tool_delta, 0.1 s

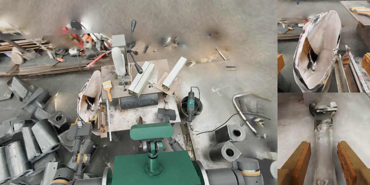R 199 1317 518, 11 64 76, 99 0 -14, 24. L -411 1118 359, -7 34 94, 100 0 7, 72. Camera 1333, -2 89 45, 100 2 0

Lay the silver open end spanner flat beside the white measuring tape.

R504498487500500500476
